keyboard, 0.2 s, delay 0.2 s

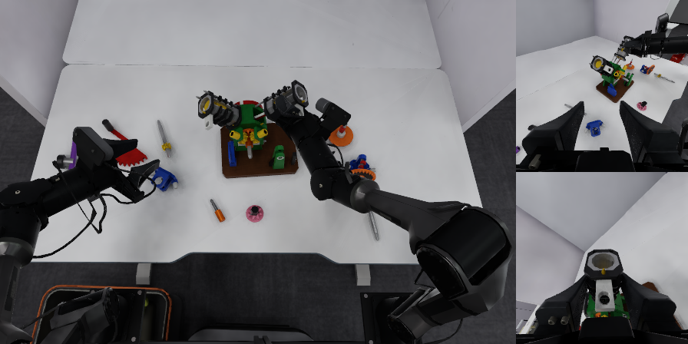R 82 641 431, -30 23 92, 71 71 5, 54. L -220 611 292, 59 48 65, 73 1 -68, 59. Camera 849, 1 92 39, 100 -2 0

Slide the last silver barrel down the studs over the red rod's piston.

R> a1 f2 x41
